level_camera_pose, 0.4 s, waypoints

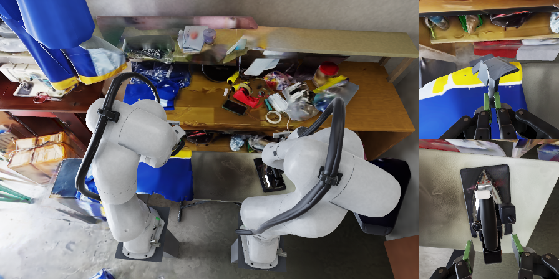R 357 1042 481, -2 100 9, 98 0 18, 59. L -196 1083 605, -2 94 34, 100 0 4, 9. Camera 1113, 0 86 52, 100 0 0
R589760370498600509598500518059 L451771401498594534600500504009

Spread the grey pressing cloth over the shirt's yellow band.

R589761370498600509598500518059 L451771401498594534600500504000
